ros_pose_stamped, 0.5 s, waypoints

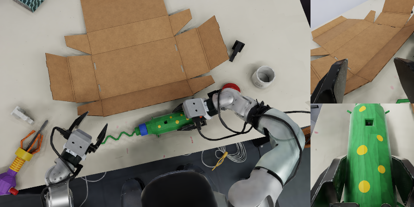R 260 -76 30, -2 82 -57, 100 3 0, 50. L 289 148 131, 73 -64 -23, -68 -70 -20, 55. Camera 76 37 933, 27 -6 -96, -23 -97 0
right_pose: {position: {x: 0.2602, y: -0.0759, z: 0.0304}, orientation: {x: -0.617, y: -0.634, z: -0.327, w: 0.333}}
right_gripper: {position: 0.0499}
left_pose: {position: {x: 0.2889, y: 0.1480, z: 0.1312}, orientation: {x: 0.702, y: -0.353, z: 0.598, w: 0.158}}
left_gripper: {position: 0.0550}

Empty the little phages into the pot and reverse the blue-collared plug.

right_pose: {position: {x: 0.2590, y: -0.0799, z: 0.0284}, orientation: {x: -0.619, y: -0.634, z: -0.320, w: 0.334}}
right_gripper: {position: 0.0082}
left_pose: {position: {x: 0.2655, y: 0.0721, z: 0.1104}, orientation: {x: 0.685, y: -0.620, z: 0.361, w: 0.122}}
left_gripper: {position: 0.0557}
